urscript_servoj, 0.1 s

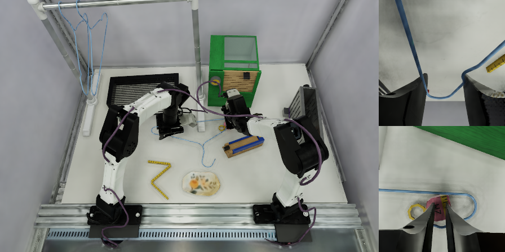R joints 25 102 52 3 8 6, 394 -147 36, 67 17 -72, 25 -97 0, 13. L joints -32 124 99 -72 -5 45, 331 148 56, -6 13 -99, -98 -21 4, 51. Camera -174 -13 980, 50 4 -87, 0 -100 -4
servoj([0.4302, 1.7800, 0.9124, 0.0589, 0.1332, 0.1087]) # right
rq_move(216) # right
servoj([-0.5503, 2.1636, 1.7198, -1.2548, -0.0855, 0.7901]) # left
rq_move(107) # left

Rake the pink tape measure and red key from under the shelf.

servoj([0.4300, 1.7310, 0.9167, -0.0090, 0.1269, 0.1083]) # right
rq_move(219) # right
servoj([-0.5515, 2.1320, 1.7105, -1.2454, -0.0745, 0.7902]) # left
rq_move(224) # left
